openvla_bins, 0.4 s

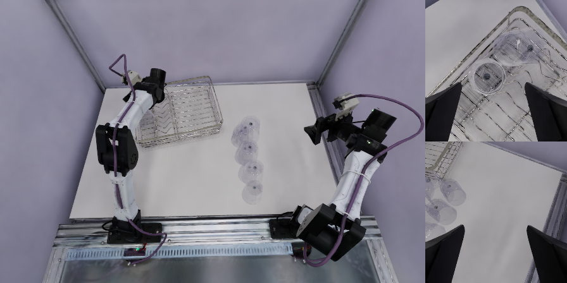R 363 -63 804, -42 -54 73, 89 -41 21, 90. L -305 -165 1016, -64 -10 76, 56 -74 37, 89. Camera 947, -2 -51 -86

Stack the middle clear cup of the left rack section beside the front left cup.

128 128 128 128 128 128 255 125 128 130 128 126 126 255
